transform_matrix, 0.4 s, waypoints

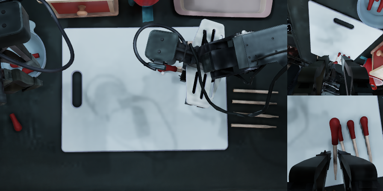R -39 -105 70, 1 24 -97, 97 -24 -5, 5. L -52 165 176, -13 -56 -82, 93 22 -30, 23. Camera -129 -5 714, 7 -2 -100, -2 -100 2
right matrix: 0.248 0.969 0.011 -0.039 0.941 -0.244 0.236 -0.105 0.231 -0.048 -0.972 0.070; gripper: 0.005
left matrix: -0.349 0.928 -0.129 -0.052 0.795 0.220 -0.565 0.165 -0.496 -0.299 -0.815 0.176; gripper: 0.023

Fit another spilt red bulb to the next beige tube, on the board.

right matrix: 0.004 1.000 -0.001 -0.053 0.997 -0.004 0.081 -0.109 0.081 -0.002 -0.997 0.036; gripper: 0.000
left matrix: 0.427 0.895 -0.129 -0.065 0.820 -0.443 -0.361 0.236 -0.381 0.049 -0.923 0.145; gripper: 0.024
